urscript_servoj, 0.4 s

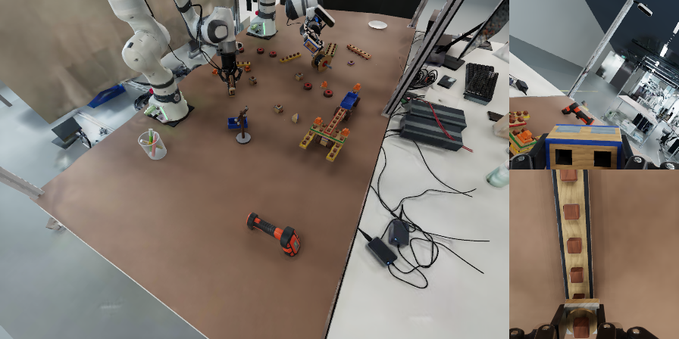R joints 18 -4 44 -162 -19 152 -49, 180 -240 57, 13 -17 -98, 78 63 0, 31. L joints -29 30 -14 -107 -140 128 126, 539 -78 288, 32 -95 3, -79 -25 56, 64. Camera 821 -1087 765, -29 48 -83, 87 49 -2
servoj([0.3147, -0.0653, 0.7736, -2.8231, -0.3360, 2.6557, -0.8473]) # right
rq_move(166) # right
servoj([-0.5072, 0.5285, -0.2480, -1.8744, -2.4381, 2.2412, 2.1952]) # left
rq_move(69) # left

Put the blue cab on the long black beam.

servoj([0.3029, -0.0661, 0.7805, -2.8352, -0.3460, 2.6789, -0.8485]) # right
rq_move(255) # right
rq_move(187) # left
